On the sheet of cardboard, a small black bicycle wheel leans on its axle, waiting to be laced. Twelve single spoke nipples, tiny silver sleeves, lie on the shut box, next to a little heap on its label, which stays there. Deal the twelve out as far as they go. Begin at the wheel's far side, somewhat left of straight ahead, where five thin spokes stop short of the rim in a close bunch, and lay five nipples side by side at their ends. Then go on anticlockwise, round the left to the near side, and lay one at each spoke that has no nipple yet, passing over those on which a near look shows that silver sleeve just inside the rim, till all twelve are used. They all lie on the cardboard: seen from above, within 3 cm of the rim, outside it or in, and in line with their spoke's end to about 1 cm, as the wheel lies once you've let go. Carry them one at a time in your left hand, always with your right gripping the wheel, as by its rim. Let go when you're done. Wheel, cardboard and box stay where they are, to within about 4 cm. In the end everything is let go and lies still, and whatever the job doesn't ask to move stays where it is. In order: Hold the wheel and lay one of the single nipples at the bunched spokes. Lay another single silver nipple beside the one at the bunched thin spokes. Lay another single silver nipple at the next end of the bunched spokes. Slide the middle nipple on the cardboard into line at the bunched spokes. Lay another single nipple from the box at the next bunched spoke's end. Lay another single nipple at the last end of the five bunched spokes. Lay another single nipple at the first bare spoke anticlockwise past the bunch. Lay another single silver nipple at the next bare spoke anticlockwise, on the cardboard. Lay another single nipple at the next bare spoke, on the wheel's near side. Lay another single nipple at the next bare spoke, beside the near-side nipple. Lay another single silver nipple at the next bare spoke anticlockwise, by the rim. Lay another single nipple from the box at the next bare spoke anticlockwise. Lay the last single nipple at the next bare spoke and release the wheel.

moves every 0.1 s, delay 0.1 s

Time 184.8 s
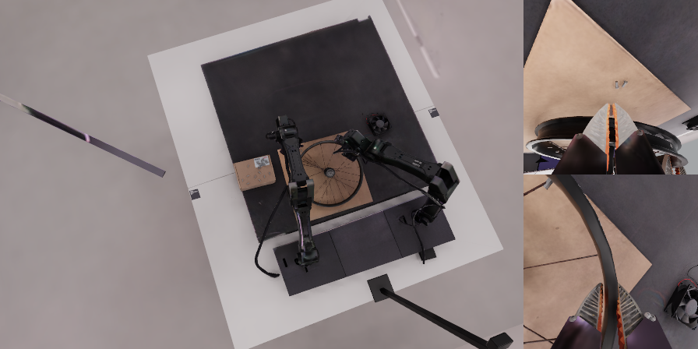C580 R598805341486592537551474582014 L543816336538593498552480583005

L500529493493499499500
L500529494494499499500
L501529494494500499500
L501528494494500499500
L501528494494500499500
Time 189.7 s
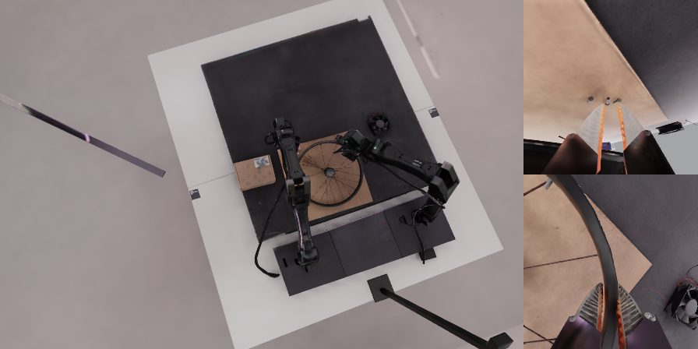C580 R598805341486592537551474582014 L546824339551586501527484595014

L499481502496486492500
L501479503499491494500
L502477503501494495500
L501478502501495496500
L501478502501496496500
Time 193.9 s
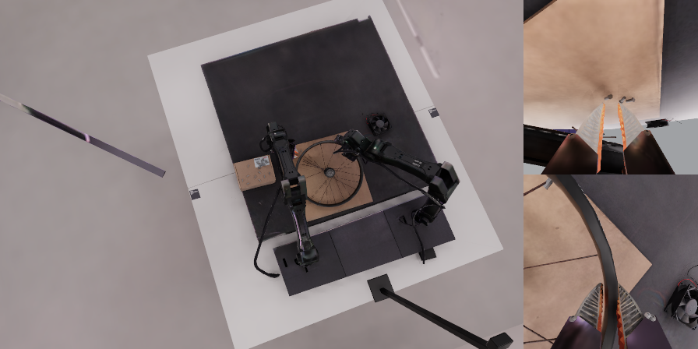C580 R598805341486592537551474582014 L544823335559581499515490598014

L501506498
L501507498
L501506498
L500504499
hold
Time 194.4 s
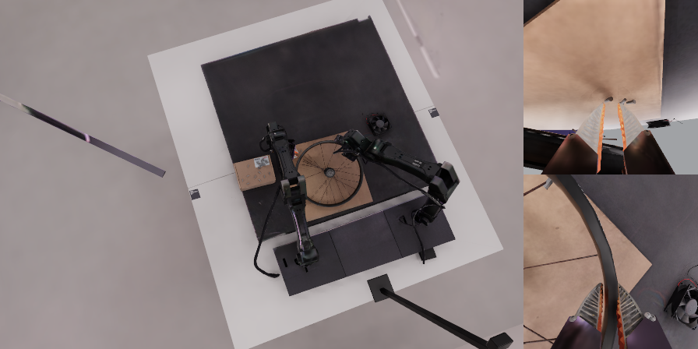C580 R598805341486592537551474582014 L544824334559581498516490598014

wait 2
L503502499
L505504498499501500500
L505504498
L506505498
L505507498498501500500
L504509497
L503510497
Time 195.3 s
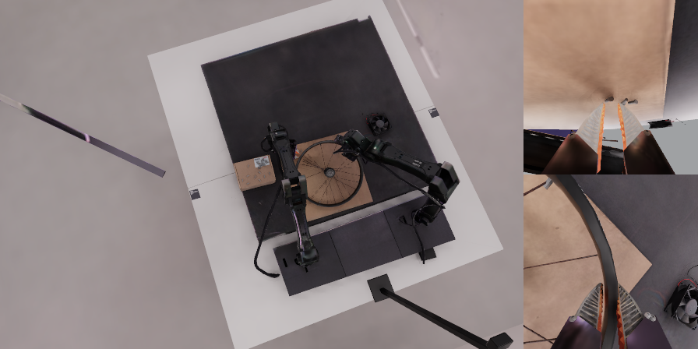C580 R598805341486592537551474582014 L546825334559580497517491598014

L502508498
L502508498498500500500
L501508498
L501507498
L501504498
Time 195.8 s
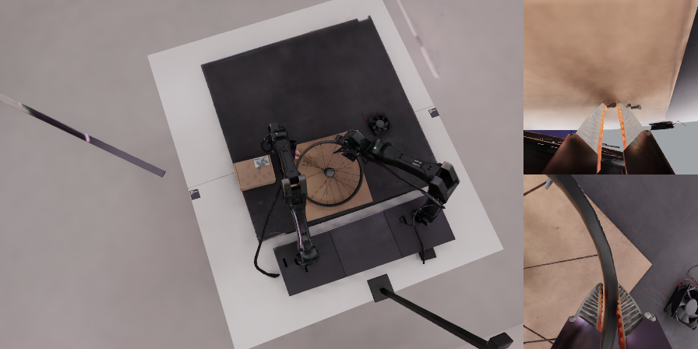C580 R598805341486592537551474582014 L546827334560580496517492598014

L501504499
L501505499
L501504499
L501504499
L501504499
L501504499
L501504499
L501504499
L501504499
L501504499
L501504499499500500495
L501503499499500500495
L501503500500500500495
L501503501
L501503502
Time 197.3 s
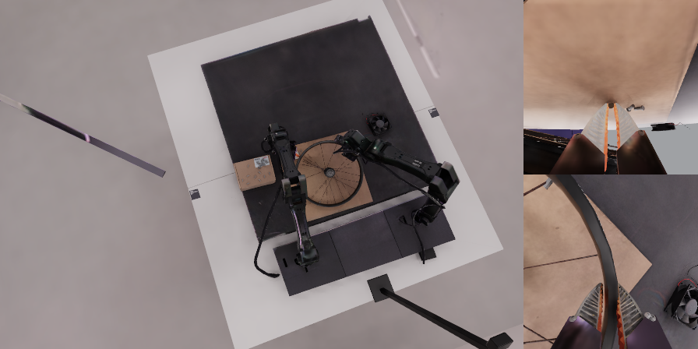C580 R598805341486592537551474582014 L546827333559580494518494598006

L501503503
L502503503
L502503503
L501499504
L501495505503500500500
L499494504504500500500
L498493503504500500500
L496494502504500500500
L495495500503500499500
L495496500
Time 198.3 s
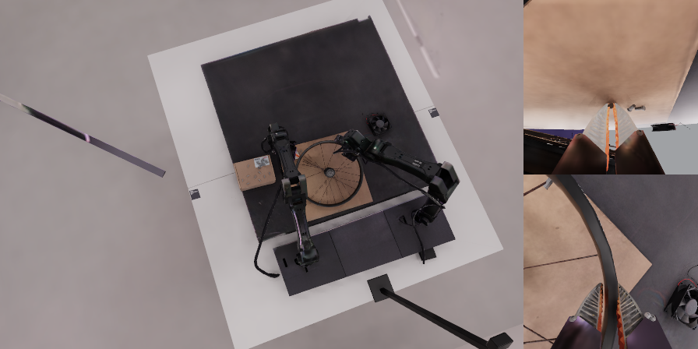C580 R598805341486592537551474582014 L546827332559580494518494598005

L495498500
L496499499
L496500499501501500500
L496502498
L496503498
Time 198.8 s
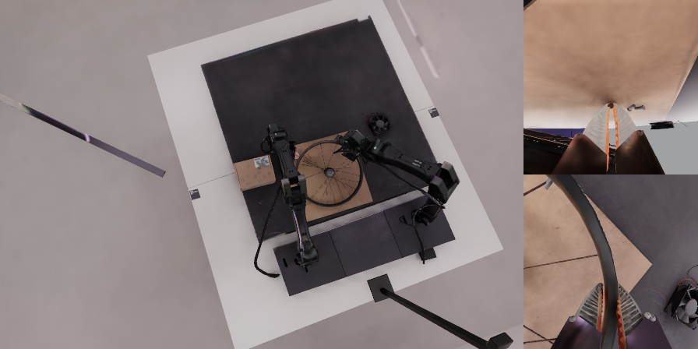C580 R598805341486592537551474582014 L546827332561579495517493598005

L496503498
L496503498
L497503498
L497503498
L497503498
L496503498
L496503498
L496503498
L496503498
L496503498
L497503498
L497503498
L496503498
L496503498501501500507
L497503498501501500507
L497503498500501501505
L496503495
L496503495
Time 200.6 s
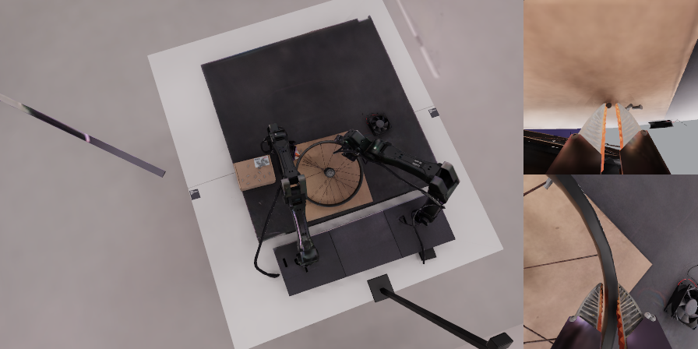C580 R598805340486592537551474582014 L546827333561579496516492598010

L496503495
L493497497501501501500
L489491499502500502500
L485485500504499502500
L481478502505498503500
L486475508507498504500
L491472515508498504500
L496473519509498505500
L499475522509497504500
L503480518506497503500
L502482516506498502500
L499486512505498501500
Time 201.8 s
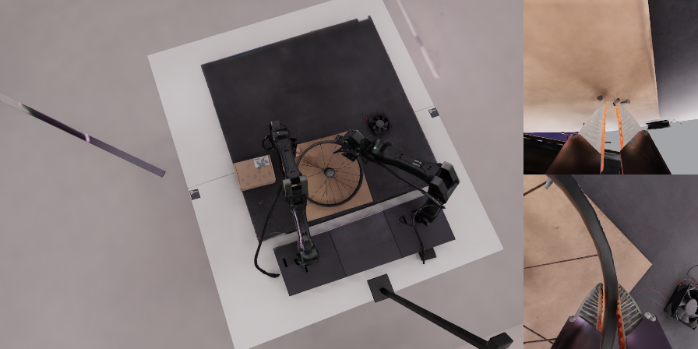C580 R598805341486592537551474582014 L547825337558581499517489598011

L497488507503498501500
L496490505502498500500
L496489506503498500500
L497488506503498500500
L499489505502498500500
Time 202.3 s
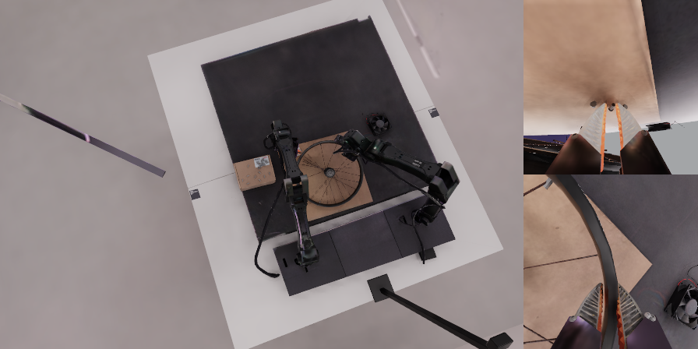C580 R598805341486592537551474582014 L548827338558582499517489598011

L499490504
L499490504
L499490504
L499490504
L499490504
L499490504
L499490504
L499490504
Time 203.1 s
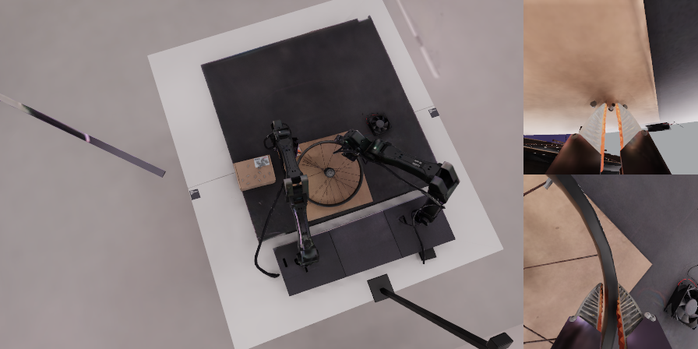C580 R598805341486592537551474582014 L548827338558582499517490598011

L499490504
L499491504
L499491504
L499491504
L499491504
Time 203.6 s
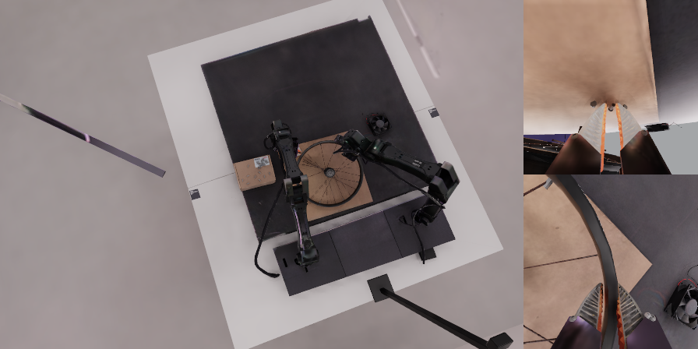C580 R598805341486592537551474582014 L548827338558582499516490598011

L499491504
L499491504
L499492503
L499492503
L500493501
L500496499
L500498499
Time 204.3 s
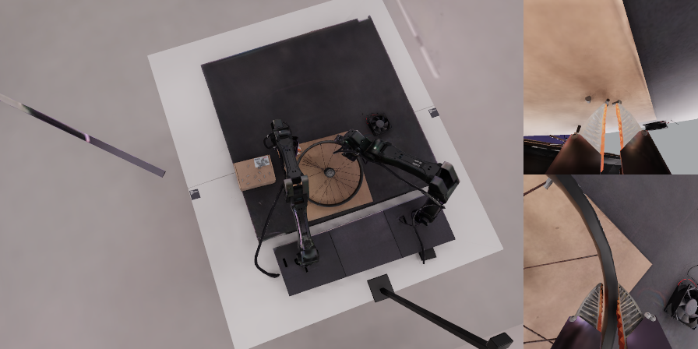C580 R598805341486592537551474582014 L548825339557582501516488598011

hold
hold
hold
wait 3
L500502498
L500503498
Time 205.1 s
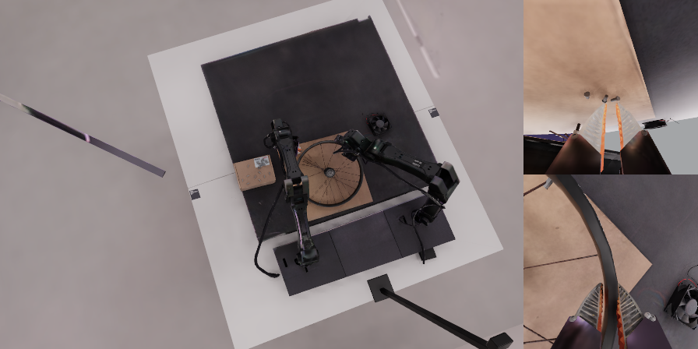C580 R598805341486592537551474582014 L548824339558582502516487598011

L500503498
L500503498
L499504495498500500500
L499505493497500500500
L500506493496500499500
L501506494497501500500
L501506495
L501507496
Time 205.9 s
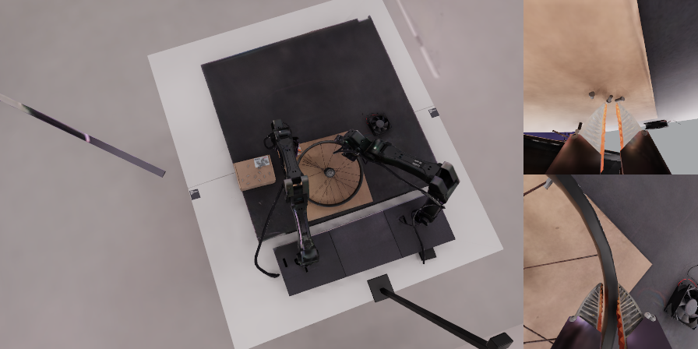C580 R598805341486592537551474582014 L548824338558581500516489598011

L501507497
L500507497
L500505498
L499505498
L499505498
L499505498
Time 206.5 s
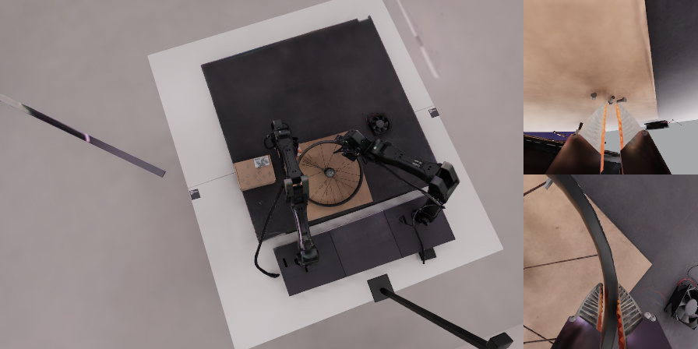C580 R598805340486592537551474582014 L548825337558581499516490598011

L499504499
L499503500
L499502502
L499502502
L499501502
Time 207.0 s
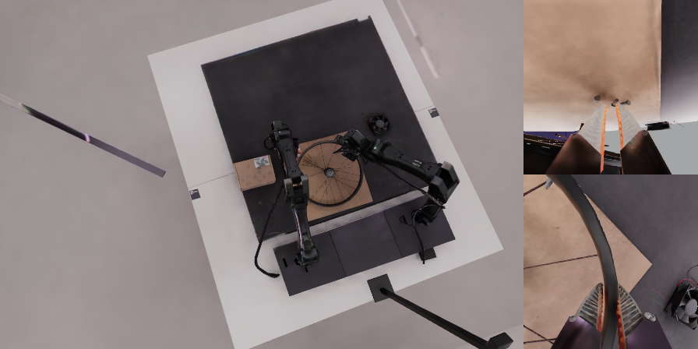C580 R598805340486592537551474582014 L548826337558581498516491598011

hold
hold
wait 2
L498498503501500500500
L498495505502500501500
L499496505
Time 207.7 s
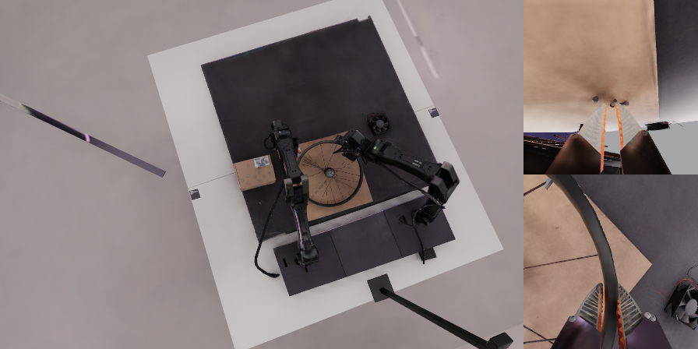C580 R599805340486592537551474582014 L548825337558581499516490598011

L500500502
L501503500
L502505499499501500500
L503507498
L504509497497501500500
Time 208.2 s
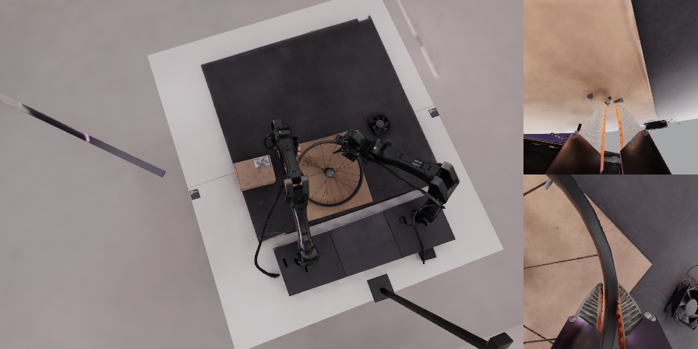C580 R599805340486592537551474582014 L548825338558582500516488598011

L504510497497501500500
L505511497497501499500
L505511496497501499500
L505512496497501499500
L505512496497501499500
L505512496497501499500
L505512496497501499500
L505512496497501499500
L504512496497501499500
L503510497497500500500
L501506498
L501504499
L501504499
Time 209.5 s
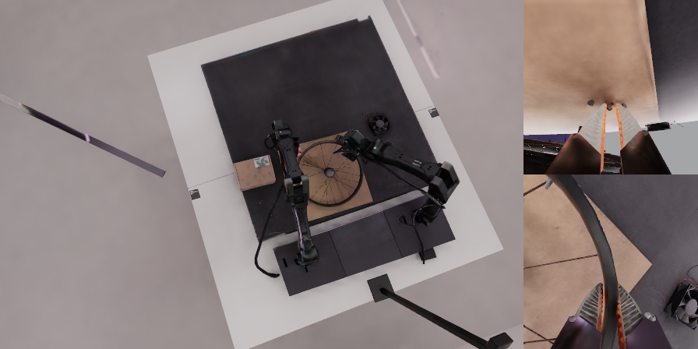C580 R599805340486592537551474582014 L549827338558581499517490598011

L501504499
L501504499
L501503499
L501503499
L500503499
L500503499
L500503499
L500503499
L501503499499500500495
L501503499499500500495
L500503500
L501502502
L501502502
L501502502
L500501502
L499500502
L498499501501501499500
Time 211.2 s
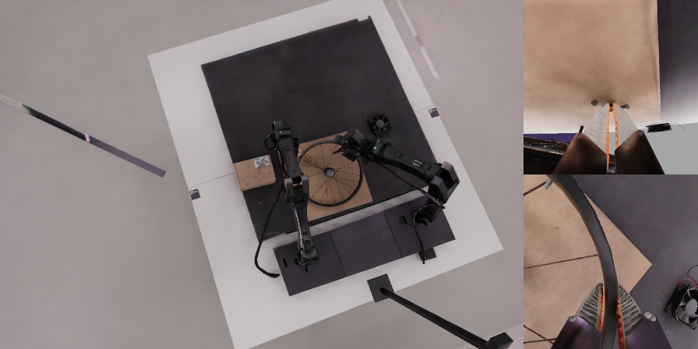C580 R599805340486592537551474582014 L549827337558582497517491598004

L496499500
L495499498
L494499497
L492499496
L491500495
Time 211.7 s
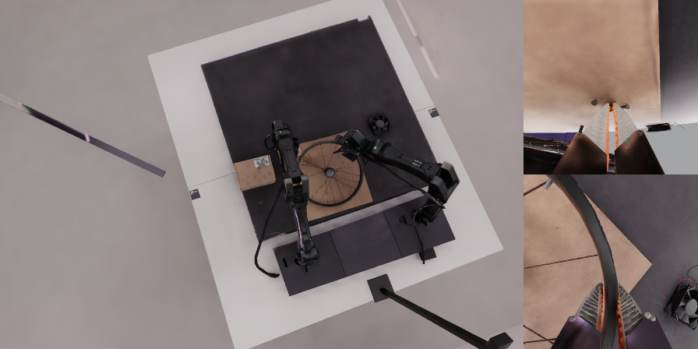C580 R599805340486592537551474582014 L549827337559581497516492598004

L491500494
L490500494
L490501493501503502500
L490502493500503502500
L490501493500502502500
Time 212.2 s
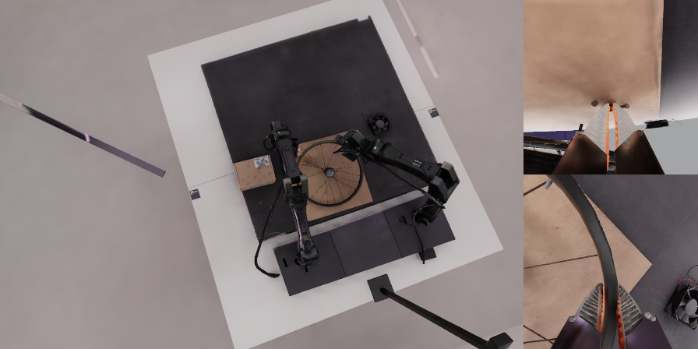C580 R599805340486592537551474582014 L549827337561579499515490598004

L490501493500502503500
L490501493499502503500
L490501493499502503500
L490501493499502503500
L490501493499502503500
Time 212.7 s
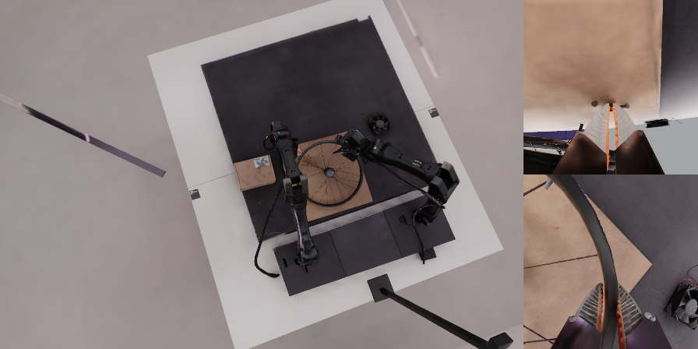C580 R599805340486592537551474582014 L549827337561579499516489598004

L490501493499502503500
L490501493499502503500
L490501493499502503500
L490501493499502503500
L490501493499502503500
L490501493499502503500
L490501493499502503500
L494501496499501503500
L498501499499501504500
L498497500500501504500
L497493501501501504500
L497489502502501504500
L496485504503501504500
L492483504504500504500
L488481504504499503500
